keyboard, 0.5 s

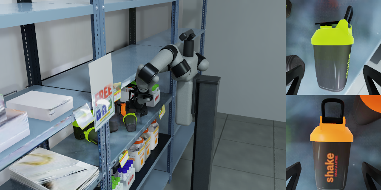R -75 752 1934, -50 84 -20, -33 3 94, 89. L -57 749 1704, -31 85 43, 95 26 16, 89. Camera 850, 0 34 94, 100 0 0

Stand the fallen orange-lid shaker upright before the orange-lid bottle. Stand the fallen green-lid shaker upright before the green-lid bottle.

R> a15 f27 s3 k1 l6 L> a12 f29 w10 k4 q1 l3
